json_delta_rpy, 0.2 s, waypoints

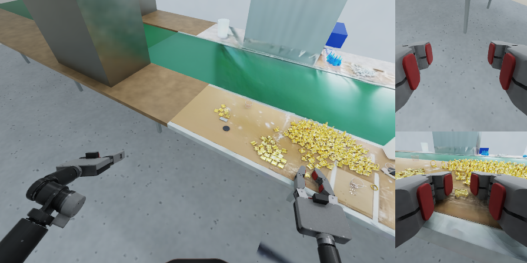R 476 -459 20, 96 -26 -14, -26 -97 0, 36. L 607 420 -52, 74 1 -68, 2 -100 0, 105. Base. Camera 80 -2 701, 67 0 -74, 0 -100 0

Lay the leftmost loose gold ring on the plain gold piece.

{"right": {"position": {"x": -2.8, "y": -0.4, "z": 15.3}, "rotation": {"roll": -0.2, "pitch": 0.0, "yaw": -0.1}}, "left": {"position": {"x": 0.1, "y": -0.1, "z": 0.0}}}
